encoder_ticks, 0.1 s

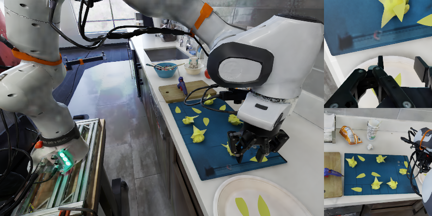R joints -10 24 -19 -104 10 129 70, 578 -300 80, 2 -1 -100, 97 -25 2, 52. Camera 289 -535 451, 17 82 -55, 97 -22 -4
1932,2327,1829,862,2162,3520,2845,52

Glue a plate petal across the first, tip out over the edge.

1893,2387,1817,948,2186,3472,2863,51
